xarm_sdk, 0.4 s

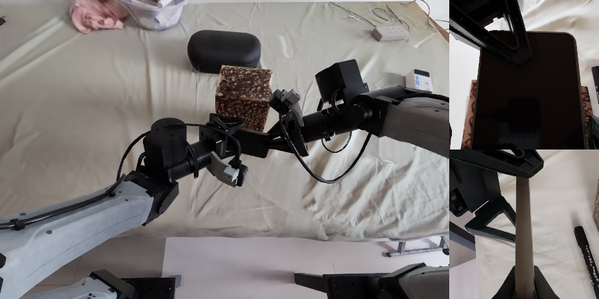R 314 -38 171, 2 84 -55, 92 -24 -32, 10. L 324 24 168, 53 -81 -25, -34 7 -94, 97. Camera 67 60 572, 49 -1 -87, -2 -100 0
right.set_servo_cartesian([313.9, -38.3, 170.7, -149.8, -50.7, 51.4])
right.set_gripper_position(86)
left.set_servo_cartesian([323.6, 23.7, 168.2, -105.2, -13.6, -143.3])
left.set_gripper_position(843)

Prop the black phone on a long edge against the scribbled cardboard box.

right.set_servo_cartesian([314.8, -42.4, 170.8, -148.0, -49.8, 48.9])
right.set_gripper_position(0)
left.set_servo_cartesian([317.8, 31.4, 163.3, -106.3, -13.2, -143.4])
left.set_gripper_position(849)
